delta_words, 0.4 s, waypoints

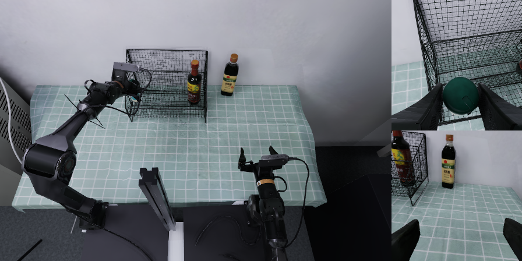R 240 768 367, -2 25 97, 100 -9 4, 100. L -235 701 615, 14 67 73, 98 0 -19, 38. Camera 937, 2 86 51, 100 -2 0

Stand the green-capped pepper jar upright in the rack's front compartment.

R right 0 L left 2 down 53 away 3 tipaway 0 close 38
